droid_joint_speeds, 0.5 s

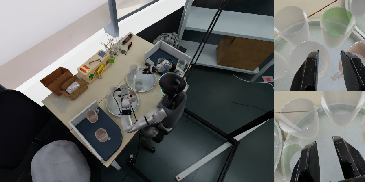R joints -42 -57 4 -18 97 70 -36, 343 -150 146, 74 26 -62, 33 -94 1, 19. L joints -52 69 -23 -23 -98 60 23, 326 107 147, 66 -42 -62, -56 -83 -3, 24. Camera -148 498 1164, 34 -39 -85, -76 -65 0

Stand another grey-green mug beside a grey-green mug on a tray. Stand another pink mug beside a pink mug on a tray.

[0.26, -0.25, -0.34, 0.03, -0.02, 0.02, 0.23, 0.75, 0.08, 0.10, 0.22, 0.33, 0.06, 0.09, -0.09, 0.69]
